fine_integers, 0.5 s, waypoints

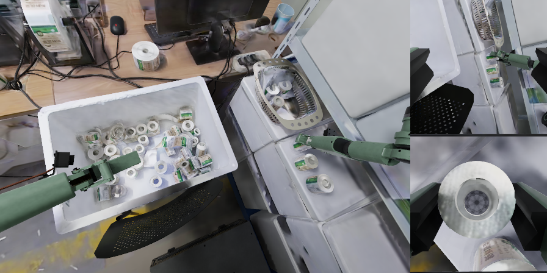R 450 -434 334, 33 -27 -91, -64 -77 0, 47. L 532 139 521, 21 -92 -34, -27 -39 88, 74. Camera 424 89 880, 27 -28 -92, -35 -92 17
45004,-43425,33446,27560,-9910,6119,4662,53179,13911,52085,19375,-1323,3926,7376

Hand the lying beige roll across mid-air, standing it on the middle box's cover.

45112,-43400,33057,27568,-9826,6206,3495,53096,13742,51605,19442,-1346,3837,7504
